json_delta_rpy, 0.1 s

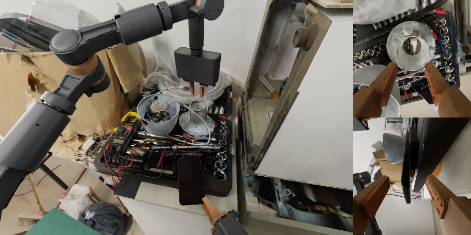R 324 50 14, 60 80 -1, 0 -1 -100, 37. L 629 178 161, 5 -1 -100, -18 -98 0, 29. Base. Head 24 43. Camera 140 23 506, 66 34 -67, 39 -92 -7

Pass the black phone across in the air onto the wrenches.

{"right": {"position": {"x": 1.5, "y": 2.6, "z": -0.6}, "rotation": {"roll": 0.1, "pitch": -0.2, "yaw": 0.1}, "grip": 0.48}, "left": {"grip": 0.39}}
